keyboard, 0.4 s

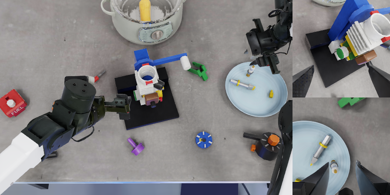R 314 759 472, -23 97 9, -20 -14 97, 36. L -82 696 307, 44 67 60, 89 -40 -21, 79. Camera 878, 0 91 41, 100 0 0

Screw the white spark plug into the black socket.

R> d20 f12 w5 k2 q6 l9 x1 L> a40 r20 s24 i24 e15 l4
